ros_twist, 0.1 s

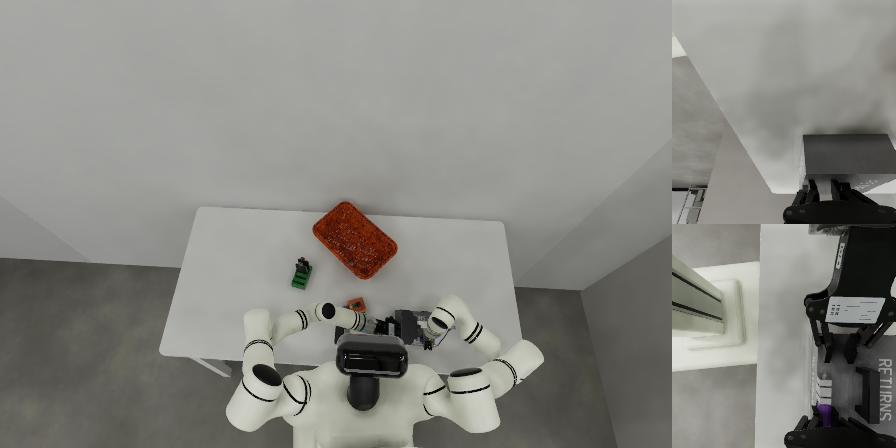R 212 -228 63, 0 0 -100, 100 -6 0, 14. L 232 -152 62, -6 -81 -59, 100 -7 0, 20. Camera -90 48 1405, 48 1 -87, 0 -100 -1

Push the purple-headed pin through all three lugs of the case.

right_twist: {linear: {x: 0.000, y: 0.000, z: 0.000}, angular: {x: 0.00, y: 0.00, z: 0.00}}
right_gripper: {position: 0.000}
left_twist: {linear: {x: 0.005, y: 0.003, z: 0.010}, angular: {x: 0.00, y: 0.00, z: 0.00}}
left_gripper: {position: 0.020}
